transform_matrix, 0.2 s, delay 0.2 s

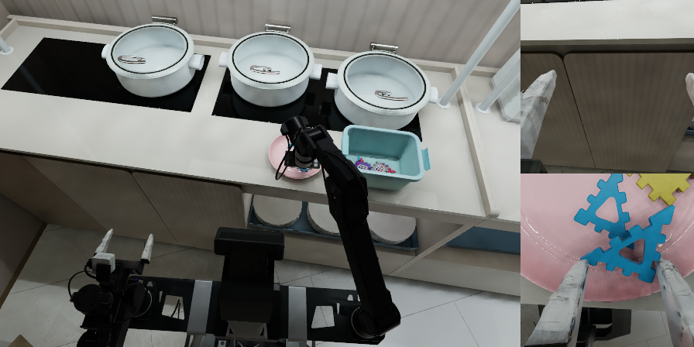R 438 -126 45, 31 -2 -95, -3 -100 2, 53. L 134 330 112, 100 -1 -6, -1 -100 -6, 99. Camera -120 -27 894, 52 3 -85, 8 -100 1
right matrix: 0.949 -0.029 0.313 0.438 -0.023 -0.999 -0.024 -0.126 0.314 0.016 -0.949 0.045; gripper: 0.053
left matrix: 0.055 -0.009 0.998 0.134 -0.062 -0.998 -0.005 0.330 0.997 -0.061 -0.055 0.112; gripper: 0.099

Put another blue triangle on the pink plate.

right matrix: 0.956 -0.016 0.293 0.442 -0.011 -1.000 -0.019 -0.122 0.293 0.015 -0.956 0.026; gripper: 0.065
